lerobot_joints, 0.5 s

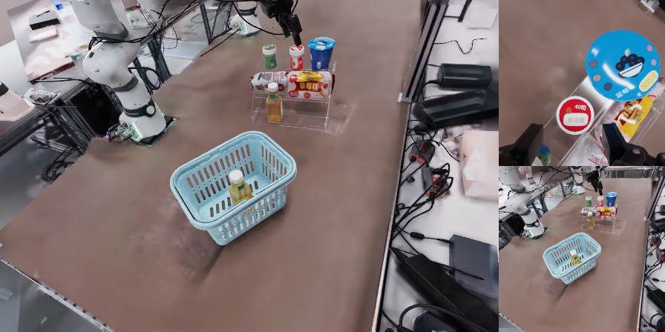R joints 14 6 21 -116 2 138 -14, 530 374 276, 19 22 -96, 74 -67 0, 62. Camera 878 -606 743, -37 56 -74, 90 42 -13
{"j1.pos": 13.6, "j2.pos": 6.4, "j3.pos": 20.9, "j4.pos": -116.2, "j5.pos": 2.4, "j6.pos": 138.4, "j7.pos": -14.5, "grip.pos": 99}

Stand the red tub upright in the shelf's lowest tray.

{"j1.pos": 14.6, "j2.pos": 13.2, "j3.pos": 20.6, "j4.pos": -116.5, "j5.pos": -1.2, "j6.pos": 145.2, "j7.pos": -12.1, "grip.pos": 36}
